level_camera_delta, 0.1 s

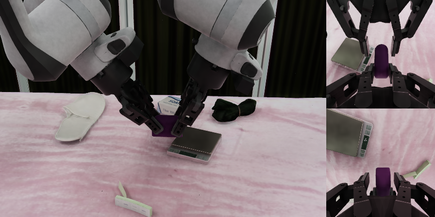R 33 366 652, -42 91 3, -7 0 -100, 46. L -17 364 653, 64 77 -5, -7 0 -100, 25. Camera 485, 0 46 89, 100 0 0

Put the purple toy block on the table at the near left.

R500498499500500500503 L499500501500500500475
